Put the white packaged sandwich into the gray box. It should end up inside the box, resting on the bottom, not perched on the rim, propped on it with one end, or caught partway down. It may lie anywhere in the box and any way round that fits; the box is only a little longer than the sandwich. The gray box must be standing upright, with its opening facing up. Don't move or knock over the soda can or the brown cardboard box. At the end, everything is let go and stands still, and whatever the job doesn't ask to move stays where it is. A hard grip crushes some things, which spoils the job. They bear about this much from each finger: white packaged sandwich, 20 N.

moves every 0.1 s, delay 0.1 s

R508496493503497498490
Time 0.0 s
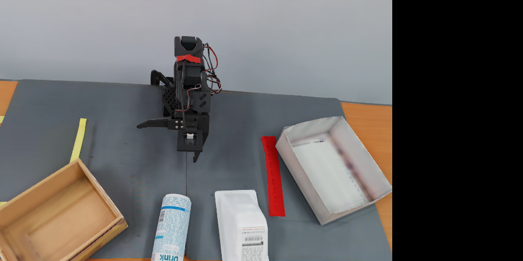C557 R508633314503572430600494499114

R510498492505497498490
R516498487508495497493
R522494481510494496488
R526493479512494497490
R527493478511494498493
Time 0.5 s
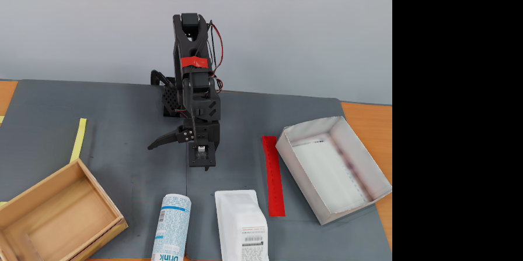C557 R516629305512579440599489506095

R528493478510495498488
R529494480510496499489
R529493480509496500492
R528494481509497500500
R525496483508498500500
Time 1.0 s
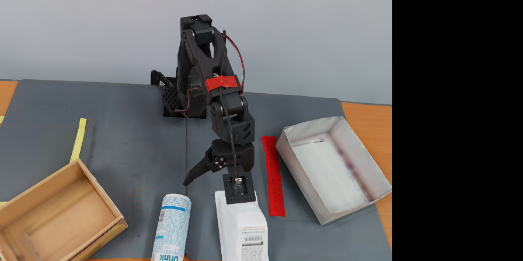C557 R528624295517586453598485510084

R522498487507498501500
R518499490505498501500
R514500493504499501500
R511501494504499501500
R510503495504499501500
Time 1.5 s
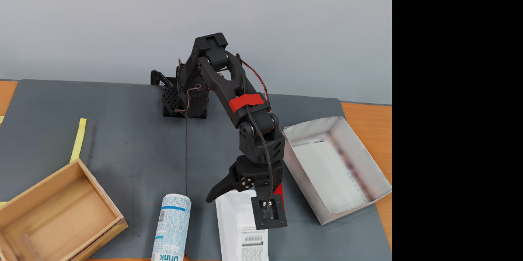C557 R536622288518590461598485510084

R509504496503499501500
R508503497503499501500
R509503497503499501500
R509503497
R508503497503499501500
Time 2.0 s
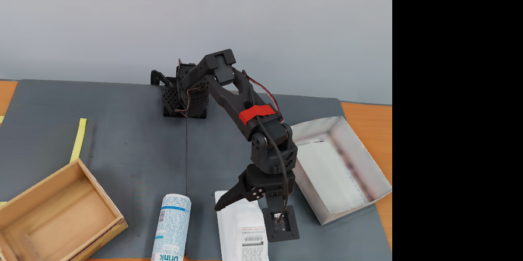C557 R540622285517592464598486511084

R506503499
R504504501
R503503502
R503503502
R503503502
R503503502
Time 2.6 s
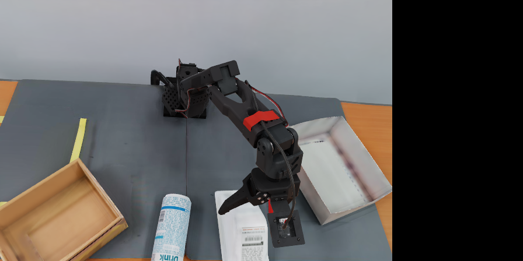C557 R541622284517593466598486511084

R501502501
hold
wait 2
R497510499501502500500
R494517498501503500500
R493516498501503500500
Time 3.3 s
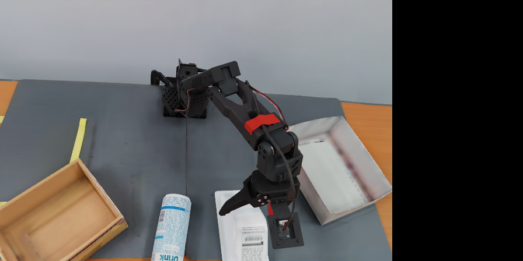C557 R541626285516593468599487510084

R494510497
R496509497
R496508497
R497507497499502500500
R497506498
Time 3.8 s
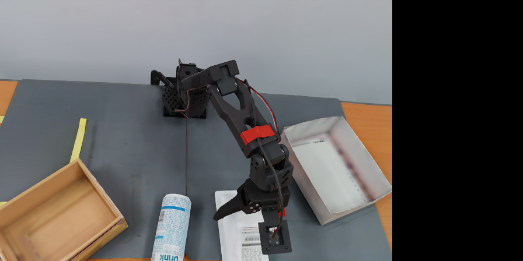C557 R540632284515594468599487508084

R497506498500501500492
R497507498500501500492
R496509498500501500493
R496506499
R496502499500501500484
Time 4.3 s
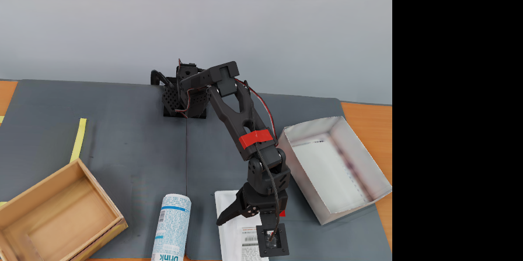C557 R540634283515593467599486508075

R497501499500501500492
R497501499500501500484
R497501499500501500484
R497501499500501500484
R499501500500500500484
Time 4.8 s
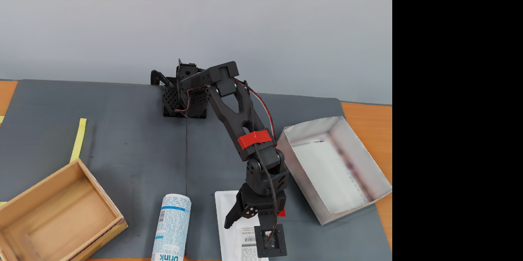C557 R539634283515593467599486507058

R499501500500500500484
R500501500500500500484
R500501500500500500492
R500501500500500500492
R500500500500500500492
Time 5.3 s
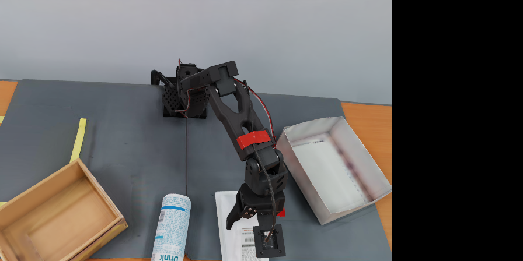C557 R539634283515593467599486507054

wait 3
R508488502499502497490
R515475504497504494490
R519464507496508491490
R521454507494511487490
R525447510492510485490
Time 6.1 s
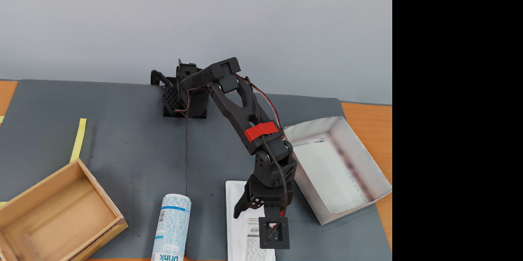C557 R544627287518592467597478493054

R528449517493507484490
R529460520494501487490
R526469521495497489490
R524474522496496490490
R524476524495494490490
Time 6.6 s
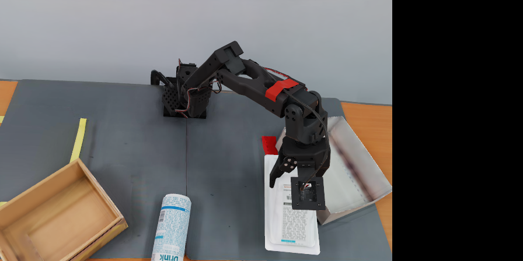C557 R556614295531587462592462489054

R525480525495491491490
R525481524495491491490
R527482523494490490490
R528482523493488489490
R523484519494490490490
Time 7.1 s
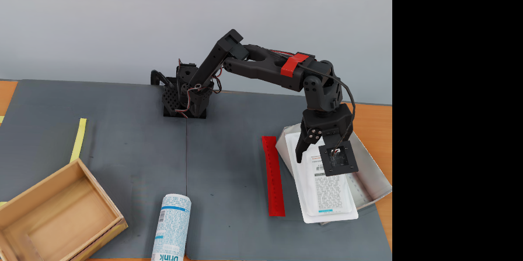C557 R571609309547581466588452507054

R519485515494492491490
R517486513494492491490
R516486514495492492490
R513486511496494493490
R510486507496496493490
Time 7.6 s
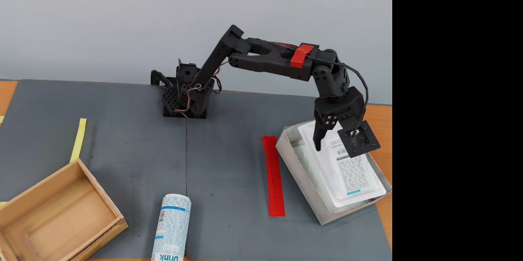C557 R578608315557576469582447520054

R509487505496496493490
R509488506496496494490
R508489506497496494490
R508489506497497494490
R508489505497496494490
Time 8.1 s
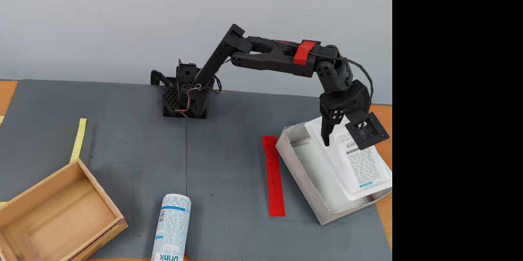C557 R581607317561573469579444525053

R507489505497496495490
R504489503497498495490
R503488502497499495490
R502488501498499495490
R502487501498499495490
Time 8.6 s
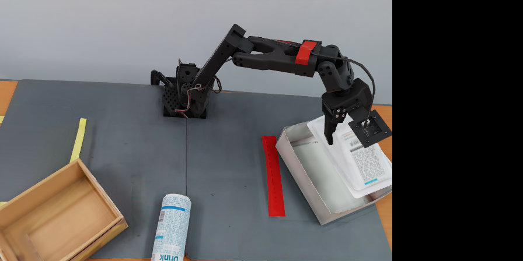C557 R583607319563572470578443527053

R502487501498499495490
R502488501498499496490
R501490501498499497490
R500493501
R500496501
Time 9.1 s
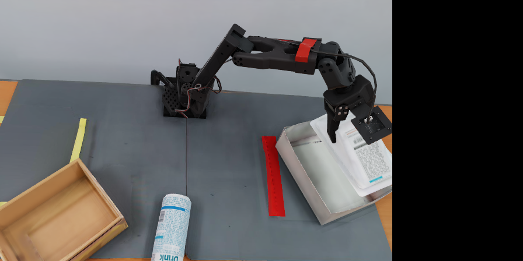C557 R584605319565570470576442529053

R500498500
hold
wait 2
R500512498
R500525496
R497530502
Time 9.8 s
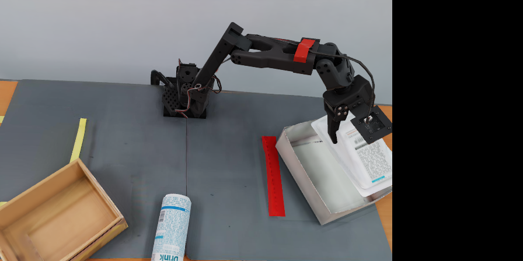C557 R584607319567568469575441530053

R495526508502500501490
R500523505502499505490
R505526501503497512490
R506527498503498513490
R505523498503498511490
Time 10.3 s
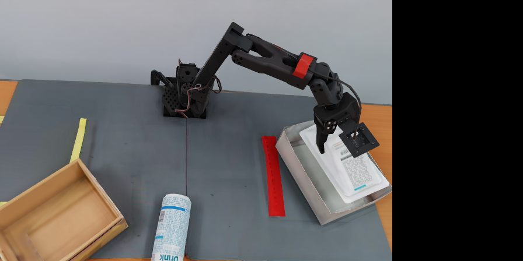C557 R584619320561575473579447530053

R504519498502498509490
R502512499501499506490
R501512499502500505490
R501512499502500505490
R500513499502500505490
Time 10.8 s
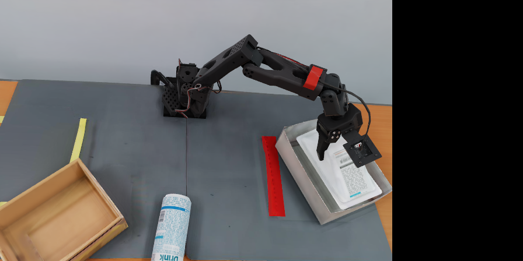C557 R586624319553581476583454531053

R500512499501499505490
R500512499501499505490
R500512499502500505490
R500510499502500504490
R499508500
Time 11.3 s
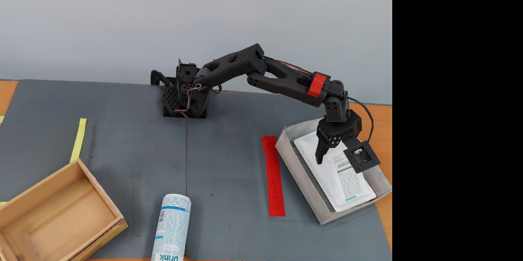C557 R587628319549585478586459531053

R498506500
R498505500
R499503500
R499503500
R498504500
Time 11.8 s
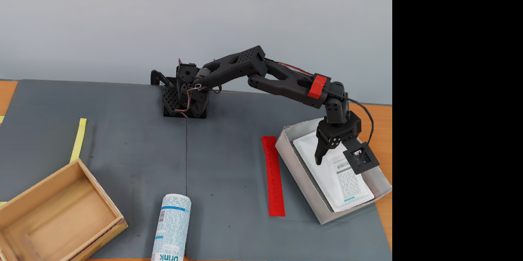C557 R587629319548585478586459531053

R499504500
R499503500
R499502500
hold
hold
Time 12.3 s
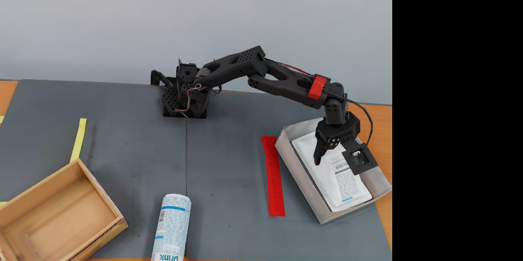C557 R586630319547586479587460531053

hold
hold
R501500500500500500517
R501500500500499500517
R504500501500499500512
R504504503
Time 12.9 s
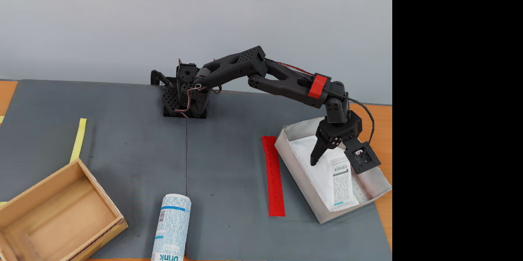C557 R588628318550584478585458532068

R503498504500499500500
R502491505499498497500
R496476505499499496500
R491464506499500496500
R480463510
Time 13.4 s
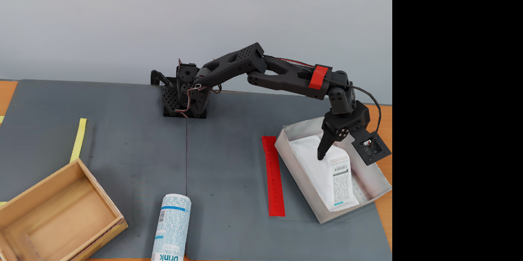C557 R588617320556579476581453535069

R472467513
R476480511
R485493508
R489500506501499503500
R491499505
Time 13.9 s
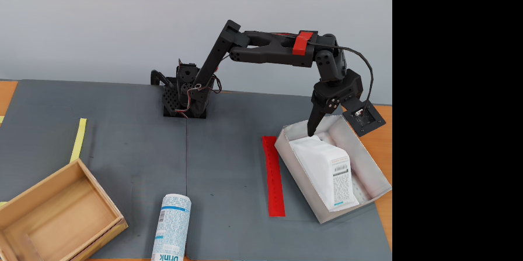C557 R578607324556579476581453535069

R492500504
R493500504
R494500504
R494500504
R495501503
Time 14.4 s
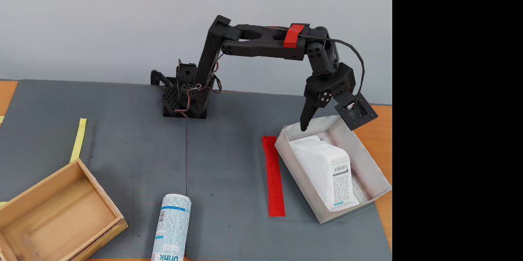C557 R574605326556579476581453535069

R497502502
R499503502
R499503502
R500502501
R500503501
R500503501
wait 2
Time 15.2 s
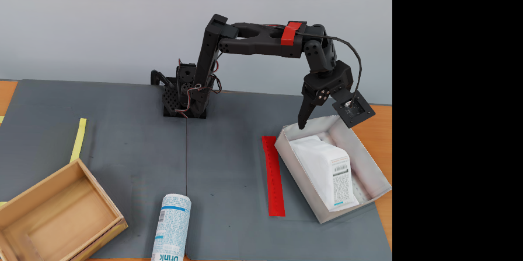C557 R574605326556579476581453535069

hold
hold
hold
hold
hold
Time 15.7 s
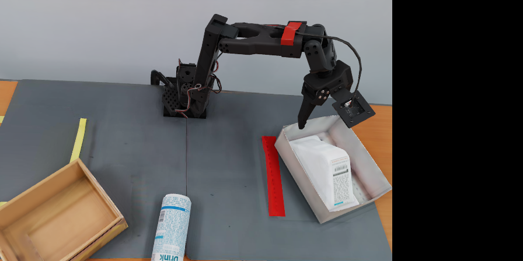C557 R574605326556579476581453535069

hold
hold
hold
hold
hold
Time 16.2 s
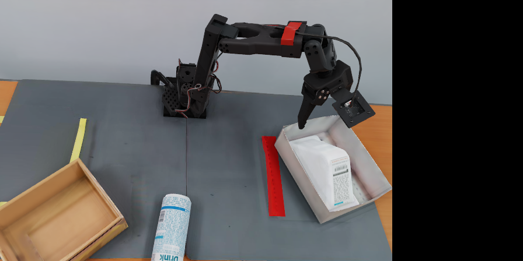C557 R574605326556579476581453535069

hold
hold
hold
hold
hold
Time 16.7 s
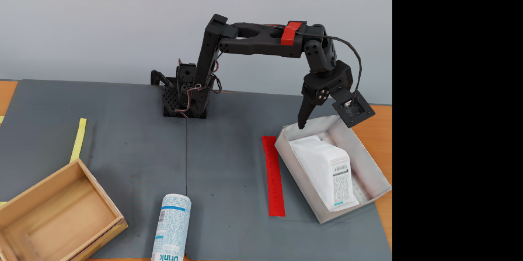C557 R574605326556580476581453535069

done
